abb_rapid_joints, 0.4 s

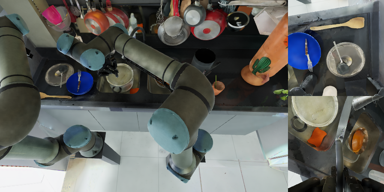R joints 142 -73 77 -82 -117 202, 339 141 291, 25 -43 -87, 48 -72 50, 12. L joints 120 -96 94 -99 -99 40, 384 629 355, 24 -4 -97, 17 99 0, 87. Camera -175 -47 972, 47 3 -88, 4 -100 -2
T_ROB_R: MoveAbsJ [141.5,-73.2,77.0,-81.8,-117.2,202.2], vmax, fine, tool0;
T_ROB_R: g_MoveTo 12.3;
T_ROB_L: MoveAbsJ [120.0,-96.0,94.2,-99.3,-99.4,39.6], vmax, fine, tool0;
T_ROB_L: g_MoveTo 87.0;

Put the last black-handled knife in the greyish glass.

T_ROB_R: MoveAbsJ [132.1,-79.0,82.7,-69.3,-120.7,182.2], vmax, fine, tool0;
T_ROB_R: g_MoveTo 0.0;
T_ROB_L: g_MoveTo 87.1;
